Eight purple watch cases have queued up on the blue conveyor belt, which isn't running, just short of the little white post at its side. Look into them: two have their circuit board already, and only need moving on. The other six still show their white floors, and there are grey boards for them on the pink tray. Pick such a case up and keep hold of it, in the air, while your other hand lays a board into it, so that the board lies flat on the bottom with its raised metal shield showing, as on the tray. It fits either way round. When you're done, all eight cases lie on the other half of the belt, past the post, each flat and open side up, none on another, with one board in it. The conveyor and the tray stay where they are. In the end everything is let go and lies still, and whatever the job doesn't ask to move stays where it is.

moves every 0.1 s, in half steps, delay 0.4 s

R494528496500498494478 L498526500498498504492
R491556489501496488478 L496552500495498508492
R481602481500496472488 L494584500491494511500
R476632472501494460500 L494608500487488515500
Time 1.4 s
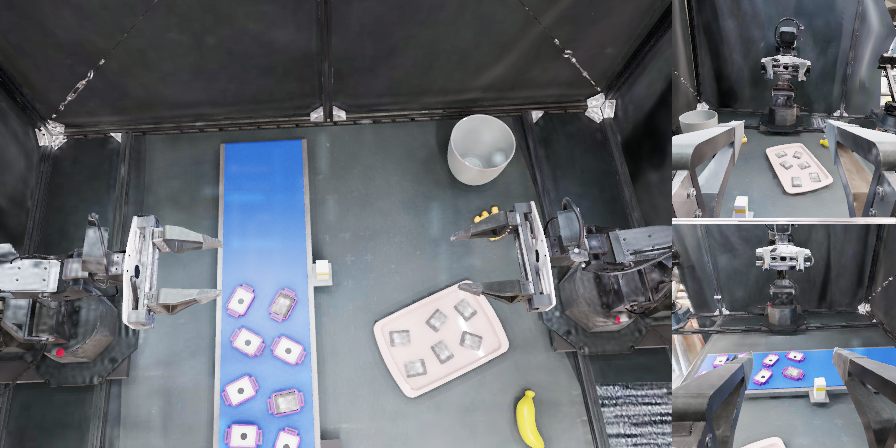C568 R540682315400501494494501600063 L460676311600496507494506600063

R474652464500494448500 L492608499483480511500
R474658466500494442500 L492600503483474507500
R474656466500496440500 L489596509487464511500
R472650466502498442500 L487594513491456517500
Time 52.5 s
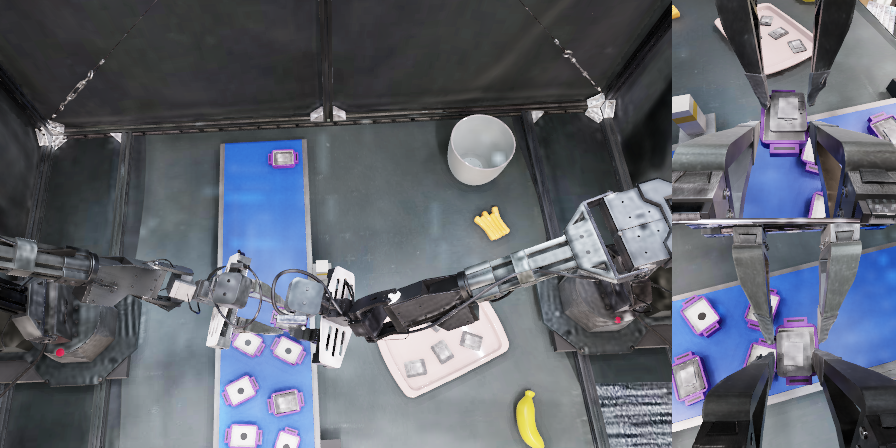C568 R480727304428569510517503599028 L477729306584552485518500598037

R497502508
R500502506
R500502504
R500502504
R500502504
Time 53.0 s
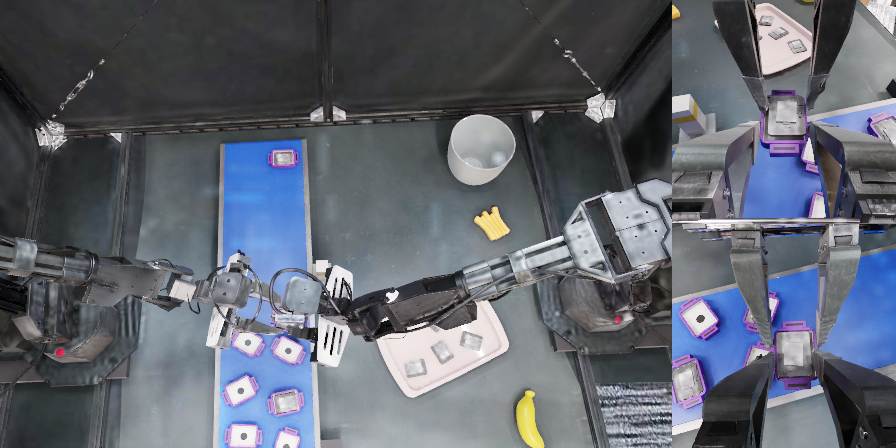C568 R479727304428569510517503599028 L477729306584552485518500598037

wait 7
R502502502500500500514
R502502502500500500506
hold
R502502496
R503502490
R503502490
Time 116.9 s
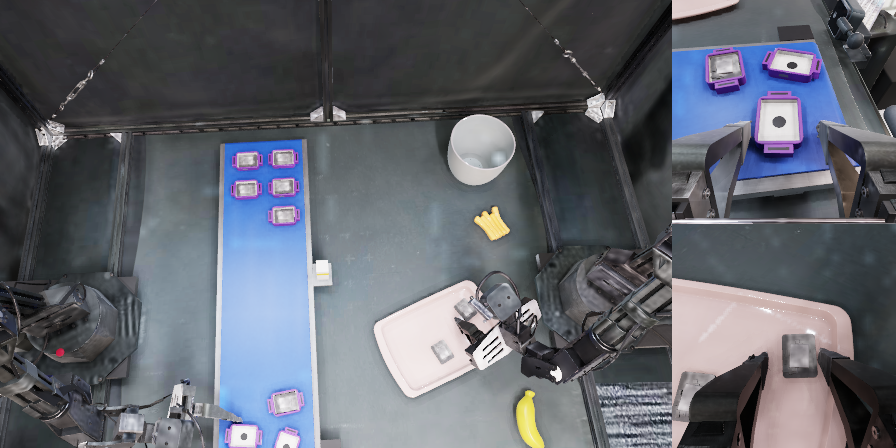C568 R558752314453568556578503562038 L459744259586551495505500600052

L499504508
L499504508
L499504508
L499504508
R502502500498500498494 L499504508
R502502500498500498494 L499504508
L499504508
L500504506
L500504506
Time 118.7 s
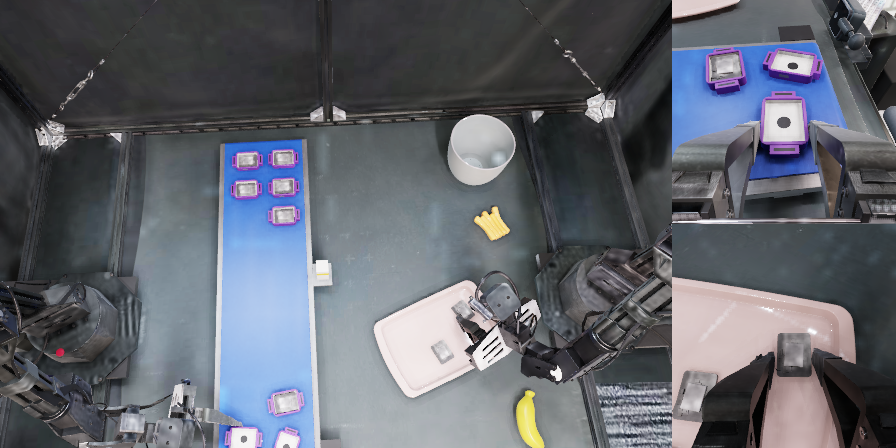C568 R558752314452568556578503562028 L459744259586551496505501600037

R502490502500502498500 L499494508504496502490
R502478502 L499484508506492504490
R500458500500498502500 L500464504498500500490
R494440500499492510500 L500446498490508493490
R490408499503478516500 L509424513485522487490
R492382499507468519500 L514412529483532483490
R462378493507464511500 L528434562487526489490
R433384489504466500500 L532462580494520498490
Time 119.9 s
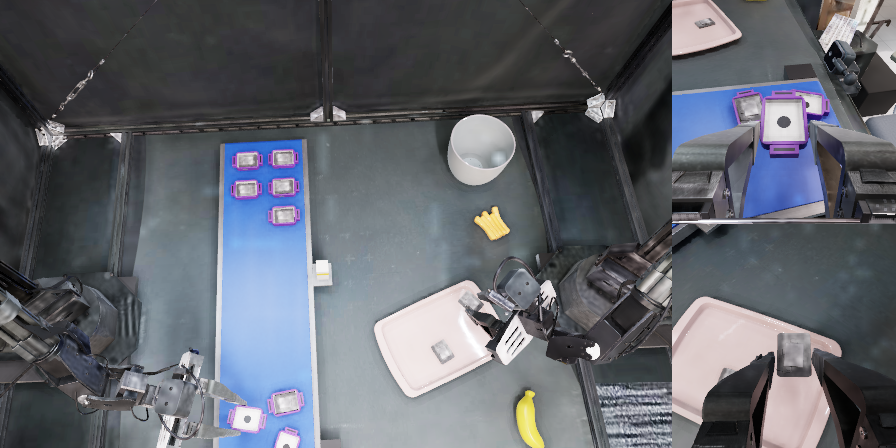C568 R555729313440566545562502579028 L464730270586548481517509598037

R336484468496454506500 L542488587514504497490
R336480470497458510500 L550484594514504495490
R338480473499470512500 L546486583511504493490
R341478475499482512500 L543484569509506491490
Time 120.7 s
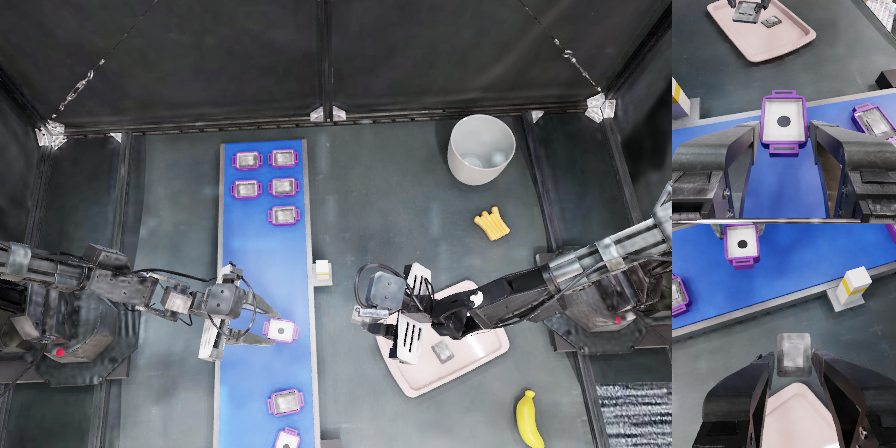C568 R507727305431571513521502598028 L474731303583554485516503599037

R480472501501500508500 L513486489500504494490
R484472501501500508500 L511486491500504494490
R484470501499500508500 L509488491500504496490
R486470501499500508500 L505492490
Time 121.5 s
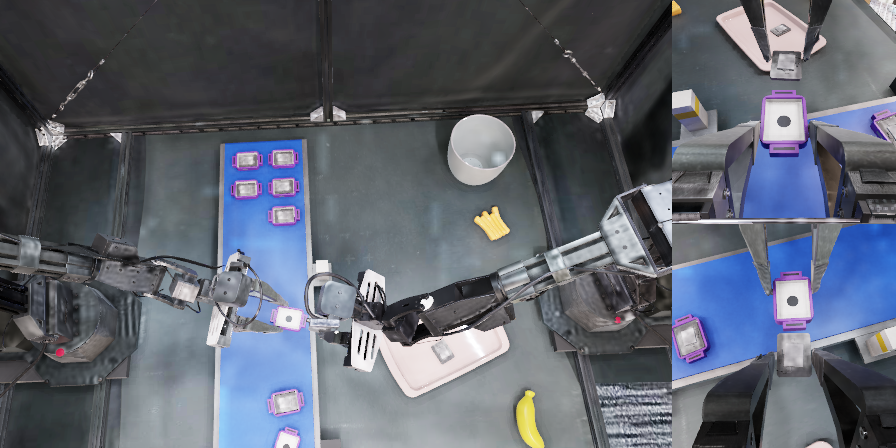C568 R492727303430570511518503598028 L477730306584553485518500598037

R500494500
hold
hold
hold
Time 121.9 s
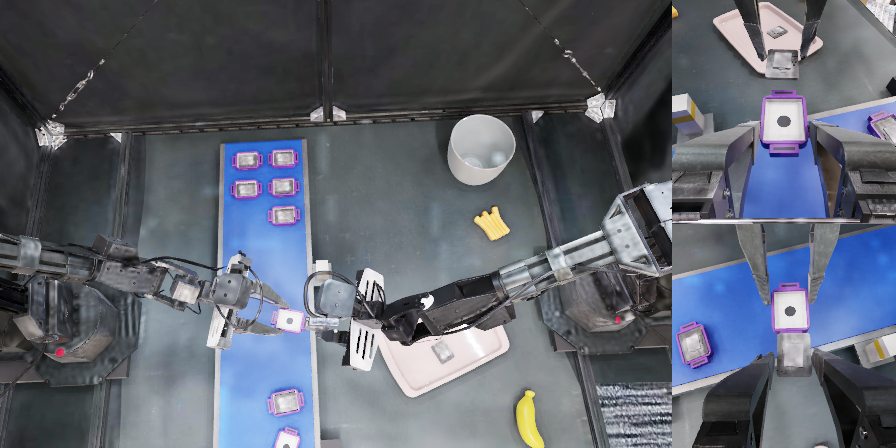C568 R491725303428569511518503598028 L477730305584552484519500598037

hold
R482504503
R464506505500498500500
R451514511
R447520510500496498500
R455528507
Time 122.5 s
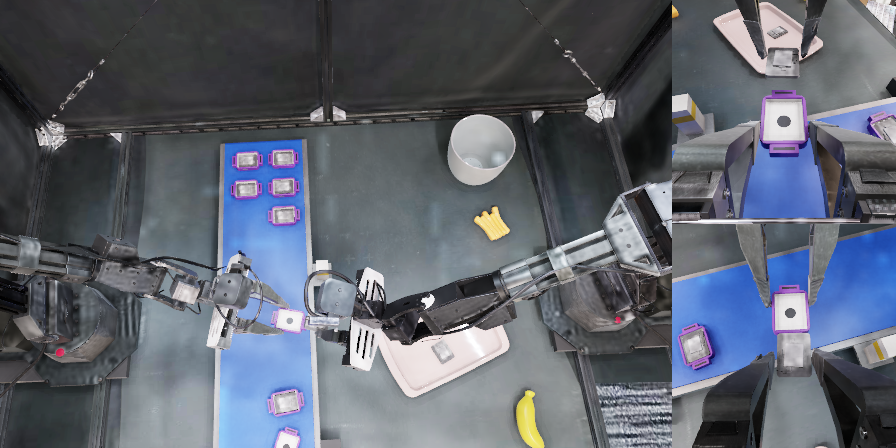C568 R491723303428568511518503598028 L477730305584552484518500598037

R464532505
R480526501
R490518499
R496512498
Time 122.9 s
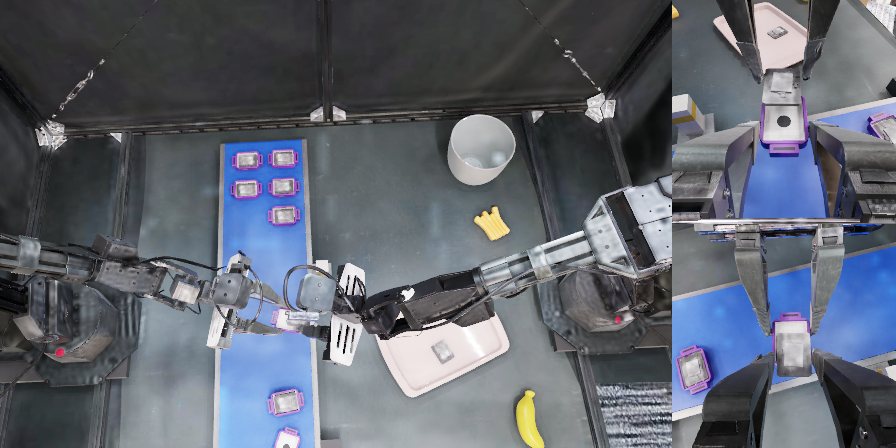C568 R483724305427567510517504599028 L478730305584552484518500598037

R498512500
R500512500
R500512500
R500510498
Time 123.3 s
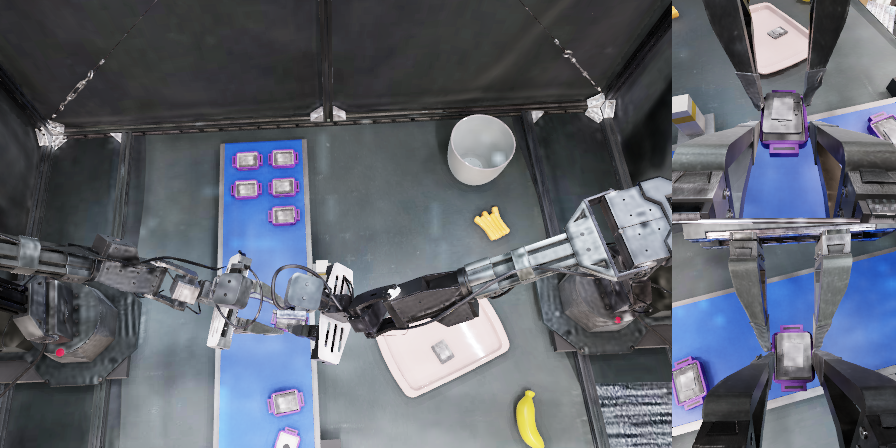C568 R479726305427568509517504599028 L478730305584552484518500598037

R500506498
hold
hold
R500502500500500500514
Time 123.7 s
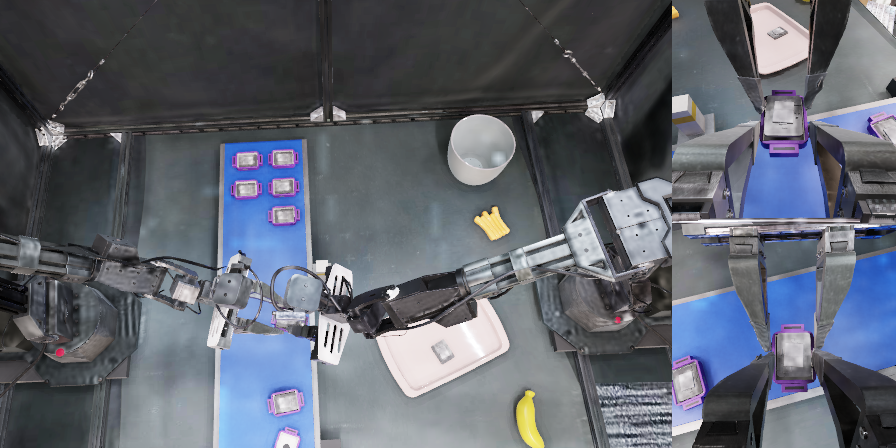C568 R479727305427568509516504599028 L478730305584552484518500598037

R502502500500498498506
hold
hold
hold
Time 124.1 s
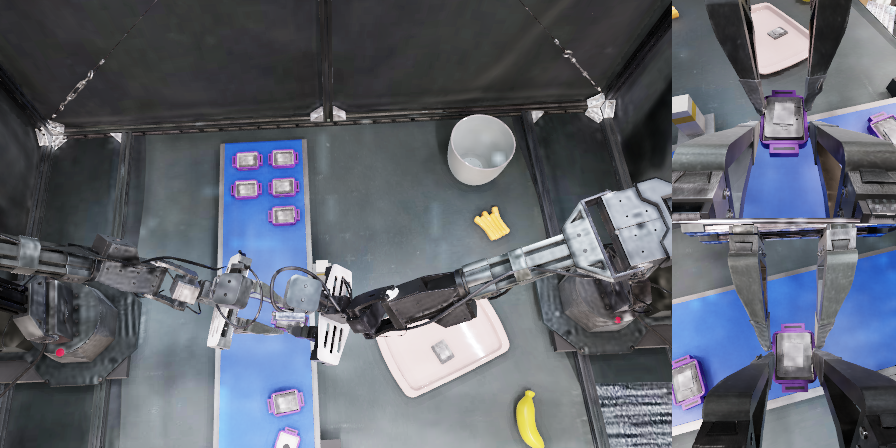C568 R479727305427568509516504599030 L478730305584552484518500598037

hold
hold
hold
hold
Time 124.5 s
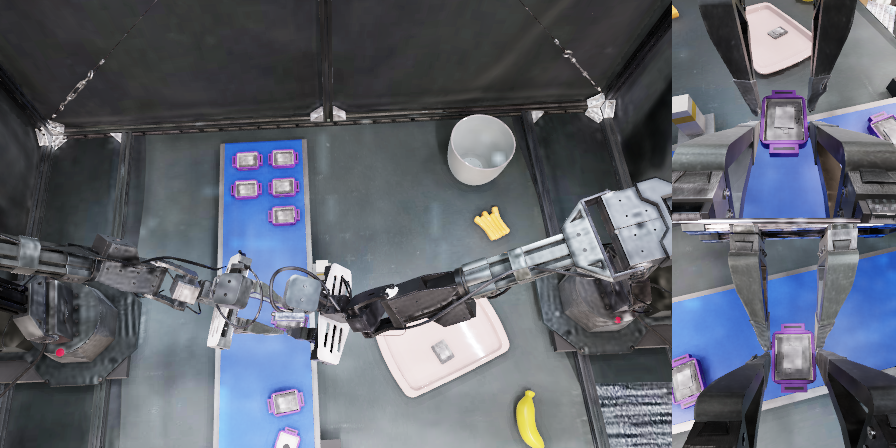C568 R479727305428568509515503599034 L478730305584552484518500598037

hold
hold
R523488494
R545476491
R589486484497514492507 L488500527500494498490
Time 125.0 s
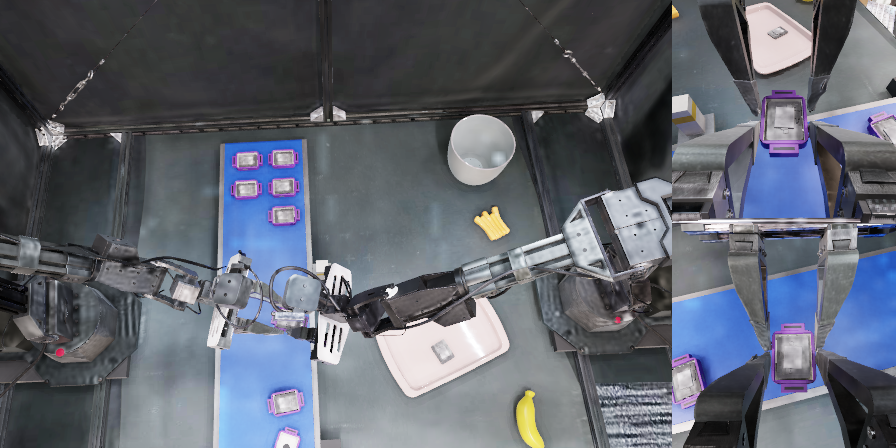C568 R479727305428568509515503599034 L478730305584552484518500598037

R622500476493526485507 L474502552502490496490
R642526472493542479505 L451506599504480494490
R646542476496552476500 L433512630504474496490
R646550482503564480500 L424514645502472498490
R643550486509570487500 L422516643500474498490
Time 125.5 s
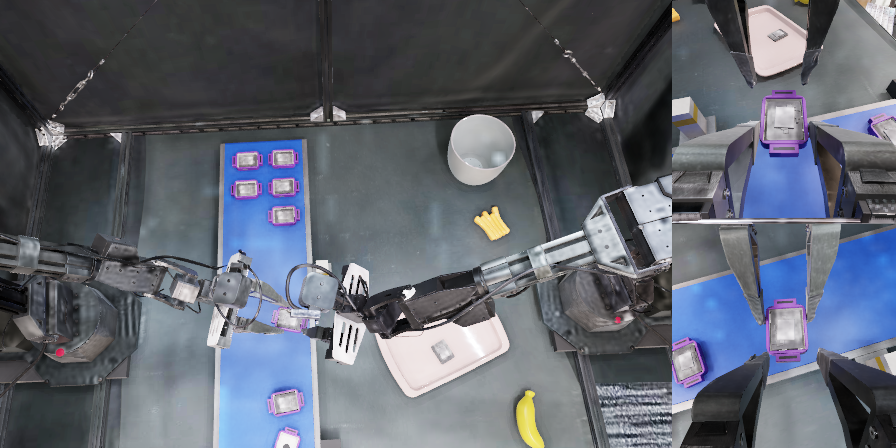C568 R489726304431571512522505597038 L477729307585551485518499598037

R643550486518568497500 L420518639498478500490
R645554488524564506500 L420522635496482502490
R629554491525546512500 L433530620496488506490
R615552496523530516500 L445542600493494508490
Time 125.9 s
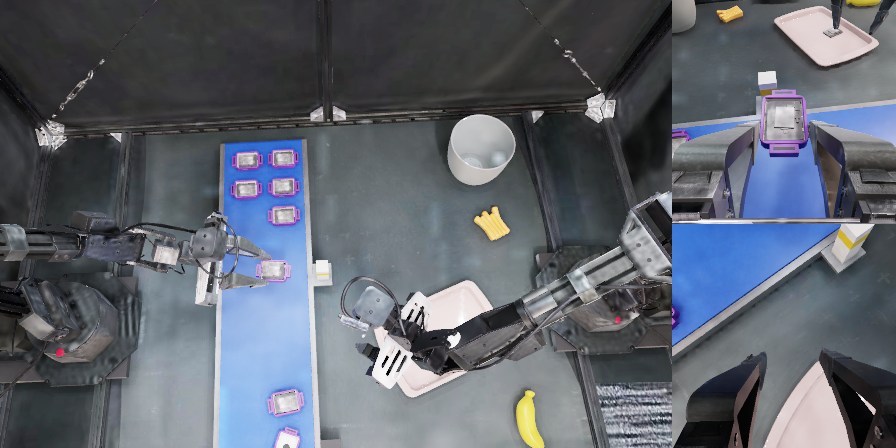C568 R517734299451580534561504579041 L467728334588547502501495600037

R584544502517516511500 L466554558491502507490
R560536504513508509500 L480560527491504507490
R533520508510502505500 L491560507494504506490
R515510511508500501500 L496558500
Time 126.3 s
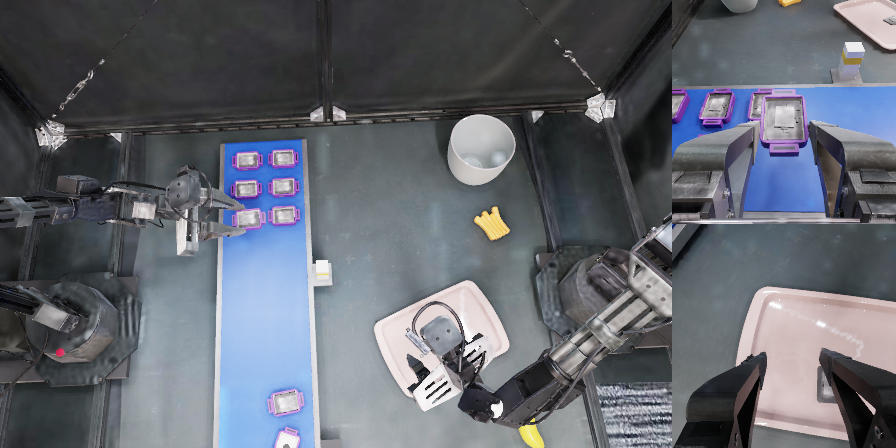C568 R537742295461574554583502556041 L456732354587548508492497600037

R507504511506498498500 L496536500
R505504510 L494518502
R505504510 L494508502498496500514
R505504510 L494504502500496500510
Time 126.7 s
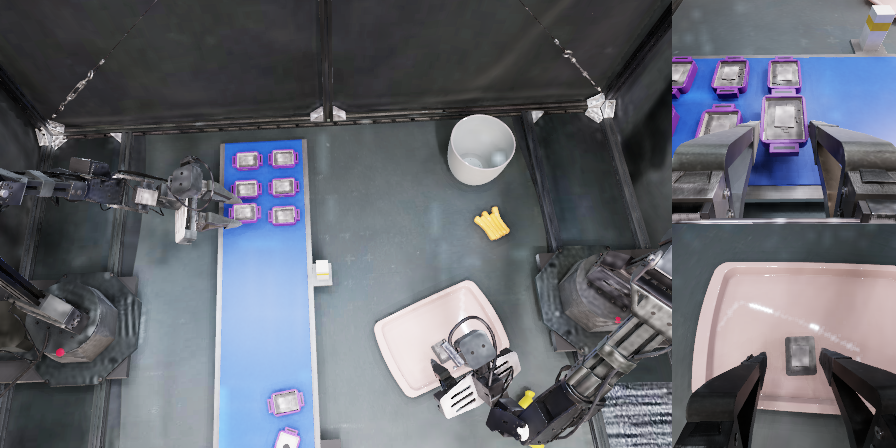C568 R546747294461570560586505551041 L453742359585552504495500600037

R505502508 L494506500498498500505
R502500506 L494506498
L494506496
L496504496
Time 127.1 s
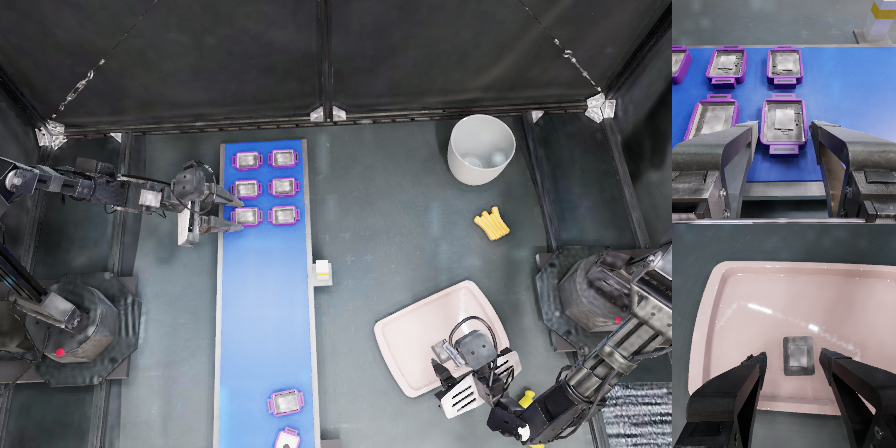C568 R547748295461570560586504551041 L453744360586552504495500600043

L496504496
L498502496
L498502496
L498502496
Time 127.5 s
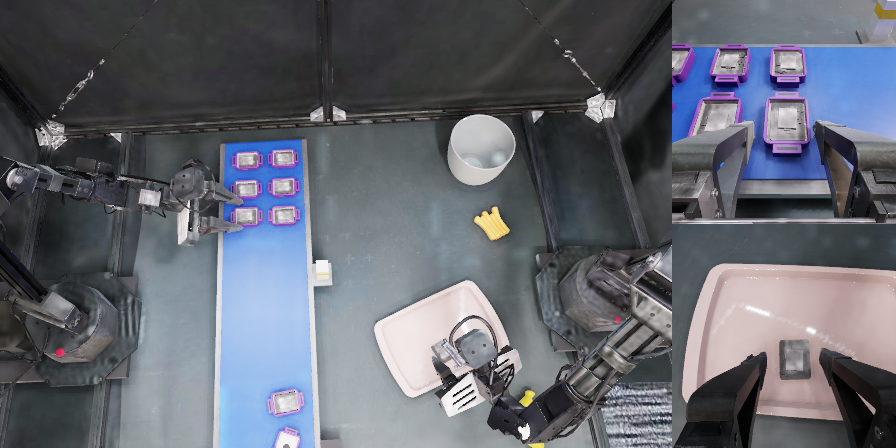C568 R547748296461569561586503551041 L453744360586551505494500600046

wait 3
L500484498
L500466500
L503446492502498498507
L505438486506496498507
L518450439500502506500
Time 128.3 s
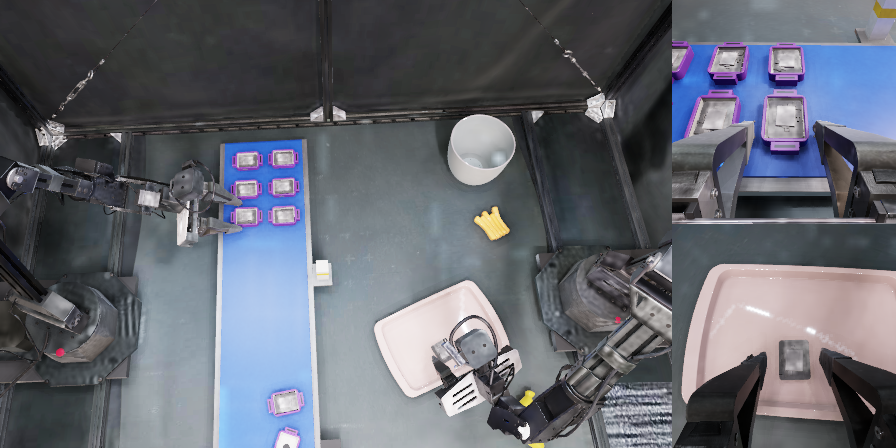C568 R547748296461569561586503551041 L453744359586552504494501600046

L529464394493510512500
L538484358494512522500
L537494350496508530500
L534498360502498528500
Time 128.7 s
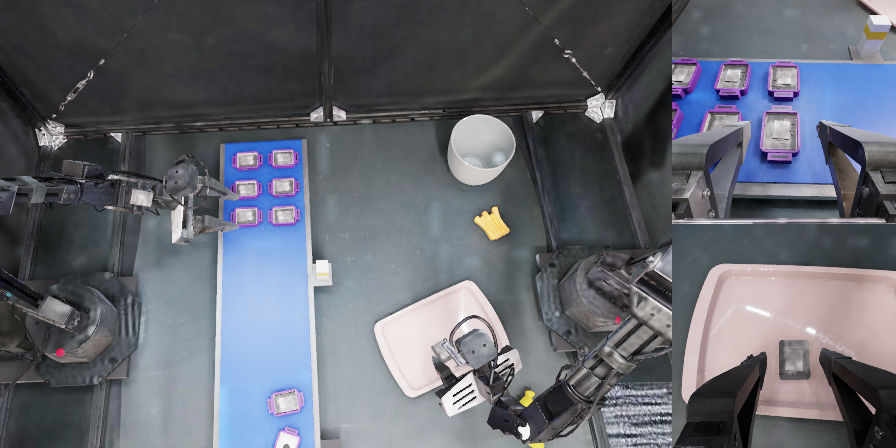C568 R547748296461569561586503551041 L453736357585552506492501600052

L531498376508490523500
L530498388513482511500
L529496396518480503500
L532494388517482489500
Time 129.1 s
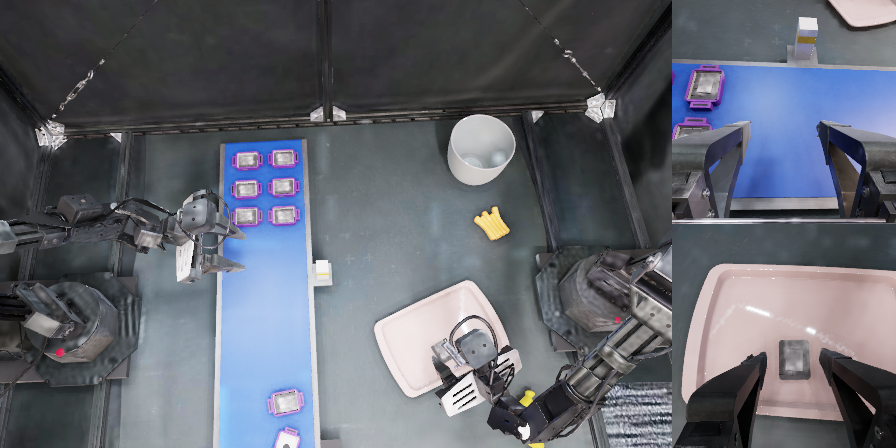C568 R547748296461569561586503551041 L458734334577563500495507600052

L539488378520486477500
L548484363516496469500
L552482353510502465500
L550492363504504470500
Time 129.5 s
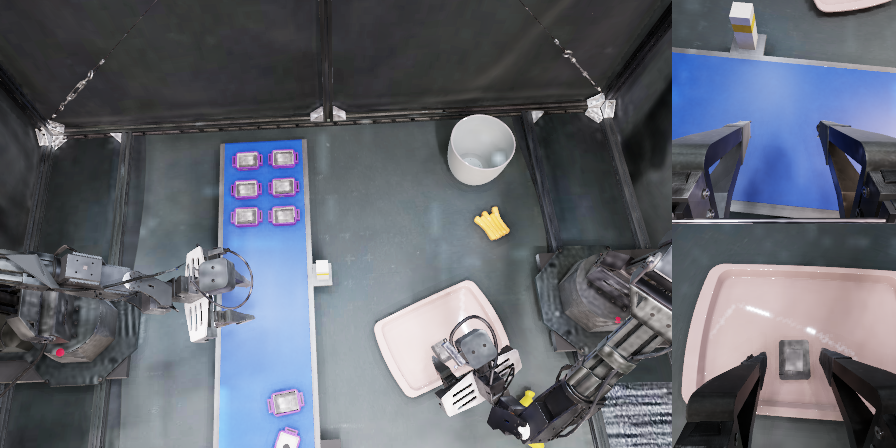C568 R547748296461569561586503551041 L462735312570570511483502598052

L545504375502506476500
L535512406499506484500
L527512430499504488500
L519502459499502490500
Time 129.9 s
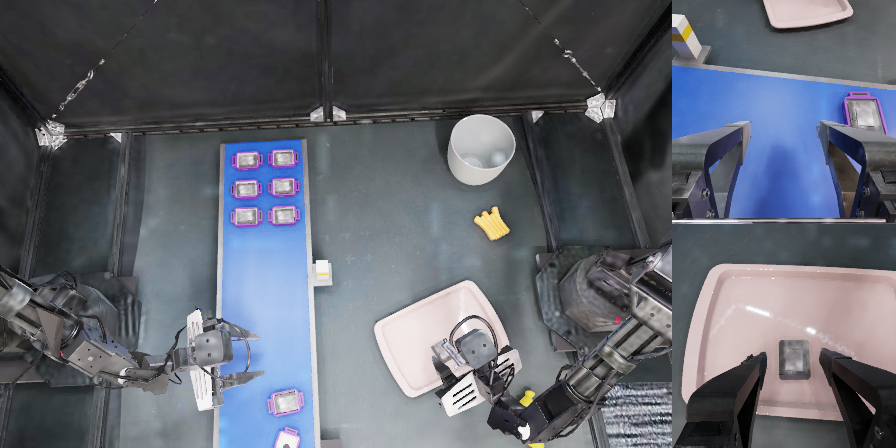C568 R547748296461569561586503551041 L468736289578560518479498598052

L514490475501502492500
L511484483501502492500
L511484485499502492500
L511484485499502492500
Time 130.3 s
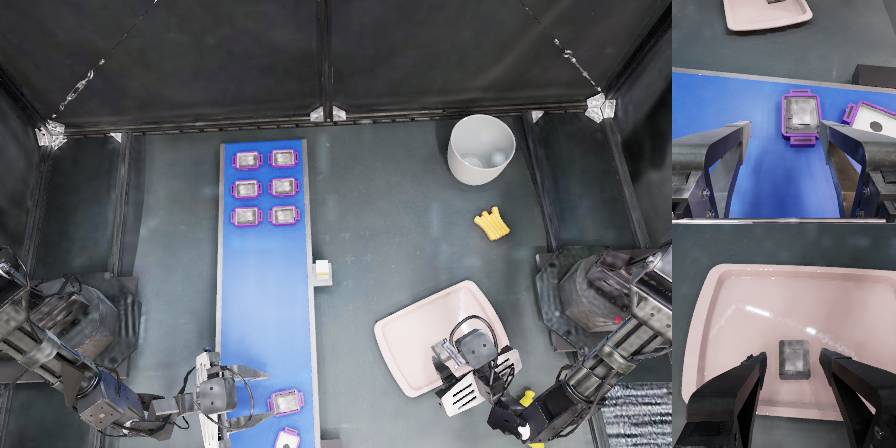C568 R547748296461569561586503551041 L472741276582555517480499598052

L511484487498502494500
L507488488
L504494494
L502494496
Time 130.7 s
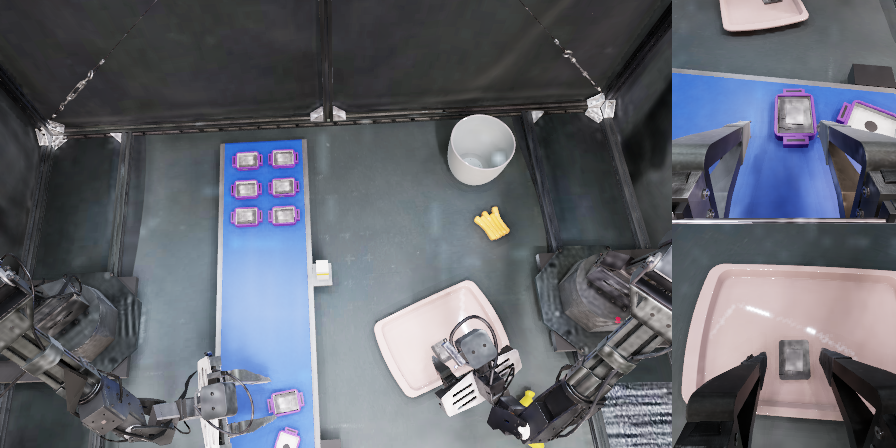C568 R547748296461569561586503551041 L472741274583554517481499598052

hold
hold
hold
hold
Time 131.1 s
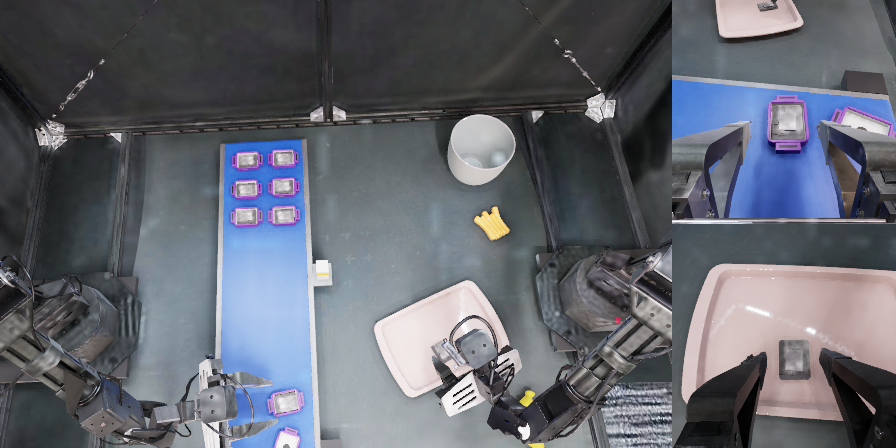C568 R547748296461569561586503551041 L473740273584552516481500598052

L506510502
L512520503
L513532509
L515536513
L513528515
L507518513
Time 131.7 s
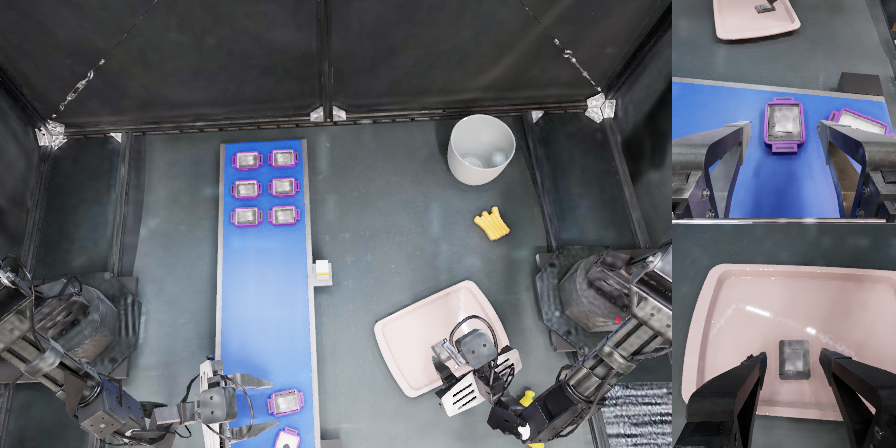C568 R547748296461569561586503551041 L474740272584552515483501598052

L503512512
L501508510
L501506510
L501506512
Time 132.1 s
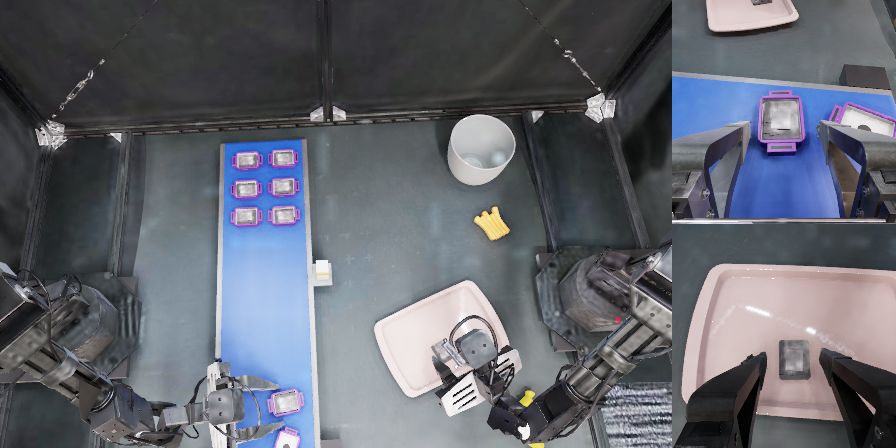C568 R547748296461569561586503551041 L475744272584552514483501599052

L501506512502496500475
L501506510502496500475
L499506508500498502487
L500504506500498502492
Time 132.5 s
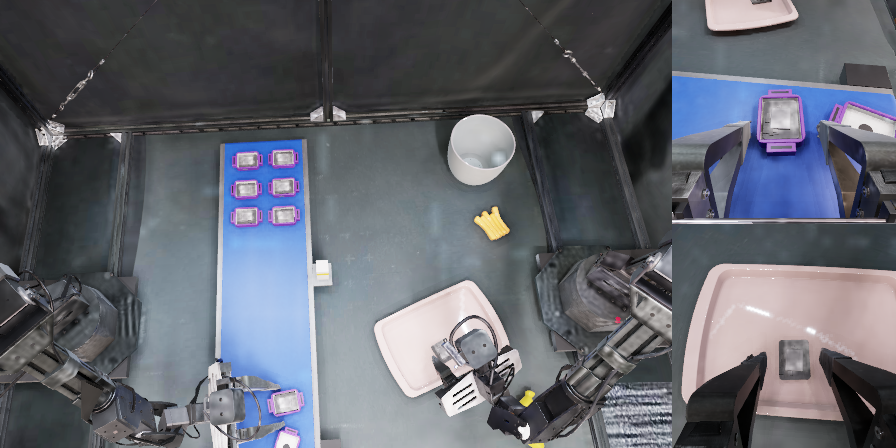C568 R547748296461569561586503551041 L476745272584552514483500599052

L498504506500498502492
L498504506500498502492
L498504504
L498504504
